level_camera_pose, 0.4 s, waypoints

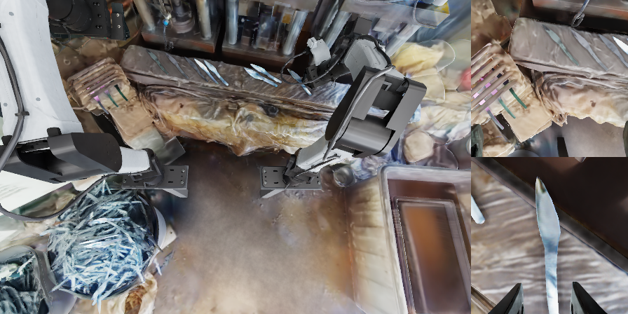R 283 599 464, -19 91 38, 88 -1 47, 34. L -282 385 408, -2 87 50, 100 1 1, 98. Camera 1216, 5 96 29, 100 -5 0
R571650366481591538588499547034 L429596352498587550600501501098

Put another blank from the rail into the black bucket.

R570661369483590540589497545034
